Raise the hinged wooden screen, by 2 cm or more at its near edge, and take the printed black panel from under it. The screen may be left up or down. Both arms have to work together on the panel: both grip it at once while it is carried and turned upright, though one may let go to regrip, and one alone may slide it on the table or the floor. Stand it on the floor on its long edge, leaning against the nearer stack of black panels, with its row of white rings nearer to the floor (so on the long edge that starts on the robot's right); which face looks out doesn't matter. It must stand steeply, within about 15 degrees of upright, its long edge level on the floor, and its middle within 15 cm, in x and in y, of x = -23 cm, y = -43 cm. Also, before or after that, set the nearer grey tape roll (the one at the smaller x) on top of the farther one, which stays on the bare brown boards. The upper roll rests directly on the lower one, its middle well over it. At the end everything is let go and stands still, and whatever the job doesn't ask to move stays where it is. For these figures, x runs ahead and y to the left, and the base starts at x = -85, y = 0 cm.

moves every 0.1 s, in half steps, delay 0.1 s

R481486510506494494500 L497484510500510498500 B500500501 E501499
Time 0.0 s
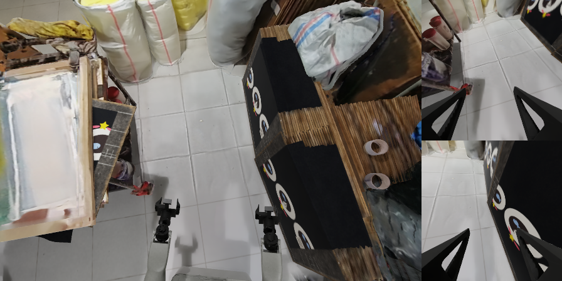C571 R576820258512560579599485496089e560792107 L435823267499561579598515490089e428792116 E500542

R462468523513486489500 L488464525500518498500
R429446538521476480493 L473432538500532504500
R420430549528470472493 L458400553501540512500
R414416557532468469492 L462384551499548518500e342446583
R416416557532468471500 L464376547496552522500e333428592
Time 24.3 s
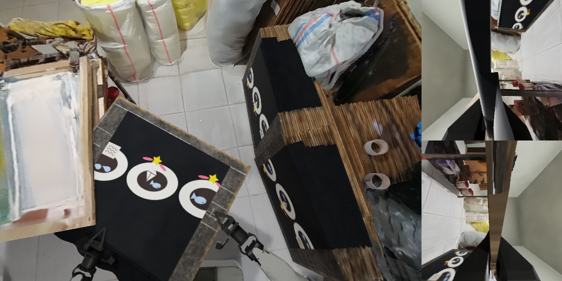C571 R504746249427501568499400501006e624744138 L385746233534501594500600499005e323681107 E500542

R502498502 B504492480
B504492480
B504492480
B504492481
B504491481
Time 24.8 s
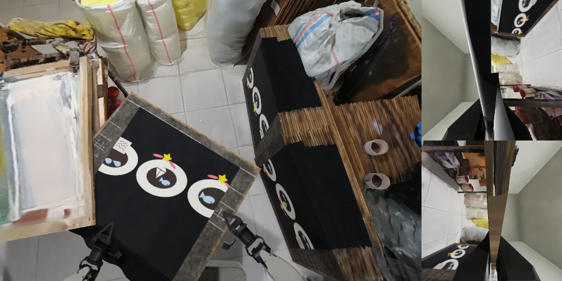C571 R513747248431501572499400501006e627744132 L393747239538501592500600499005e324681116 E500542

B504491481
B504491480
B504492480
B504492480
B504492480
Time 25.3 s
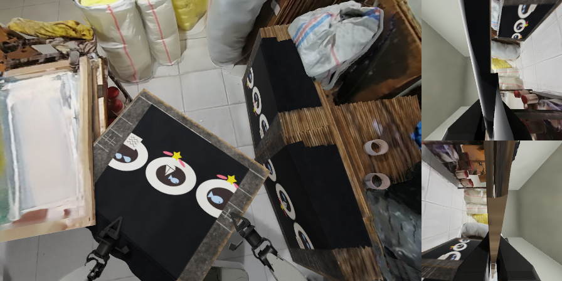C571 R521747248434501575500400502006e630744126 L402747244543501590499600499005e327681124 E500542

B505491480
B505491480
B505491480
B504492480
B504492481
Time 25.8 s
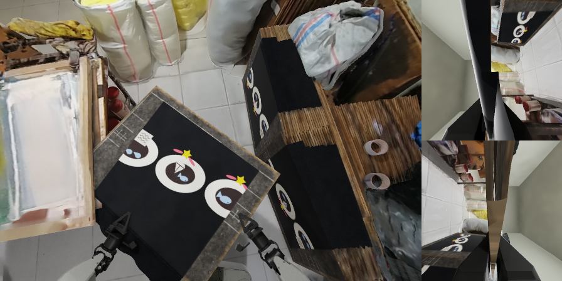C571 R530747247438502579500400502006e632744119 L410747249547501588499600499005e329681133 E500542

B504492481
B504492480
B504492480
B505492480
B505492480
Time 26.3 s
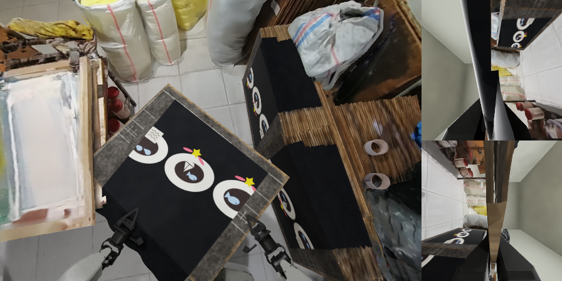C571 R538747245442502582500400502006e634744113 L419747253552501586499600499005e332681141 E500542

R498496500 B505492481
R498496500 B504492480
R498494498 L496500499 B504492480
R498494498 B504492481
R498494498 B504492481
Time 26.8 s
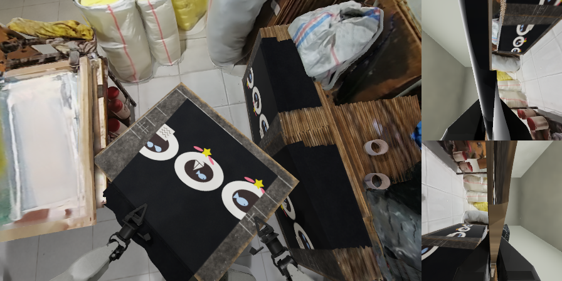C571 R547748243447502585500400502006e635744106 L428746257556501583499600499005e336681150 E500542

R498496500 B504492481
R498496500 B505492481
R498496500 B505492481
R498494501 B505492481
R500494500 B504492481
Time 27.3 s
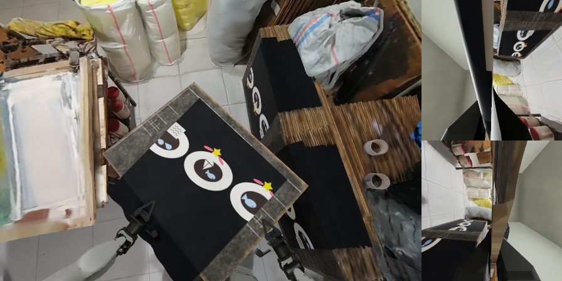C571 R555748241451502587500400503006e637744099 L437746260560500580500600500005e339682158 E500542

R500496500 B504492481
R500496500 B504492481
R500494500 L501482502510500499495 B504492481
R501482502507500502493 L502466506514500498495 B504492481
R501486502 L502472506509500497495 B504492481
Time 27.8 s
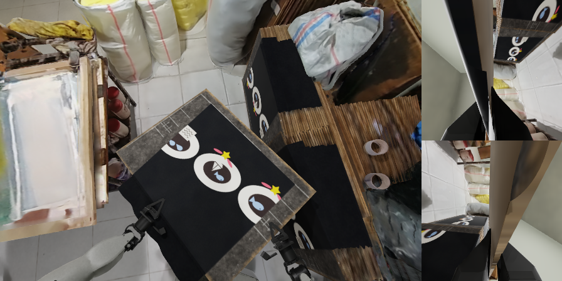C571 R563749238455504589499400504007e638744092 L446750263564504577499600495005e344682166 E500542

R500496500 L501486504 B505493481
L498494501 B505493481
L498496501 B505493481
B504492482
B504492482
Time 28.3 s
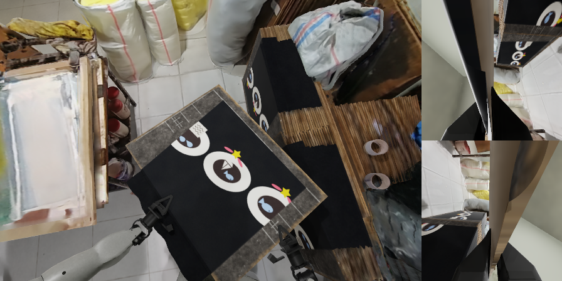C571 R572747235460502592500400502007e638744086 L456748266568502574500600497005e348682174 E500542

B504492482
B504492482
B504493481
B505493481
B505493481
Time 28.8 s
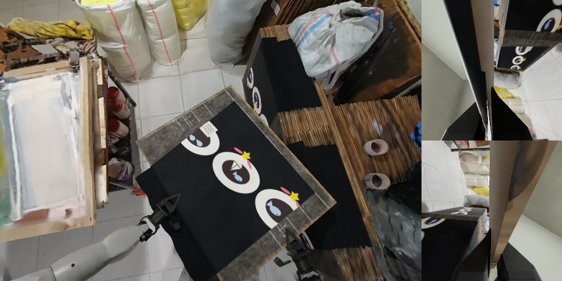C571 R579747231465502594500400502007e639744079 L465748268571502570500600497005e353682182 E500542

B505493481
B504492481
B504492481
B504492481
B504492482
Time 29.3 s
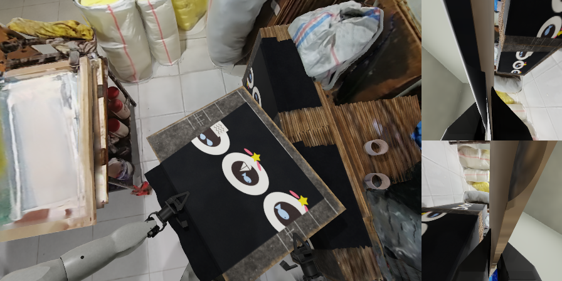C571 R587747227469502595501400502007e639744072 L475748269574502567500600498005e359682189 E500542

B504493482
B504493482
B504493481
B504492481
B504492481
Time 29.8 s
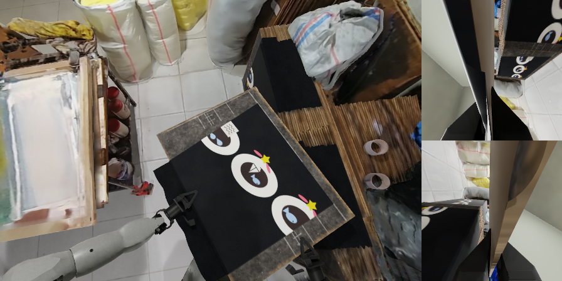C571 R594747223474502597501400502007e638744066 L484748271578502563500600498005e364682196 E500542

B504492481
B504492482
B504492482
B504492481
B503492481
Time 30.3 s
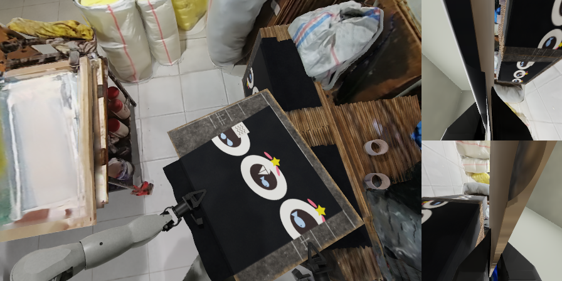C571 R601747218479502598501400502007e638744059 L494747271581501559500600498005e370682203 E500542

B502494487
B502496493
hold
hold
hold
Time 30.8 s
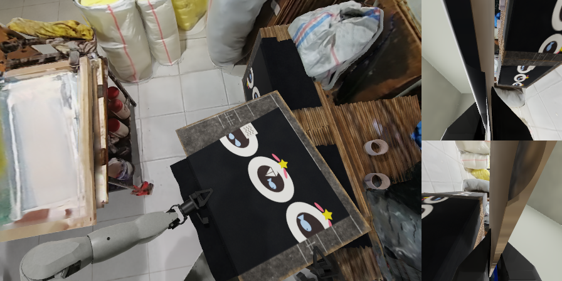C571 R606747215482502598501400502007e637744055 L500747272583501556500600498006e375681207 E500542

hold
R483488514 L481492508
R467478530497498500494 L462484519498498501495
R442458553496496501494 L432468535496496501495
R426442569497494502494 L413454546496494501495
R416432576498494501494 L403448550496494501495
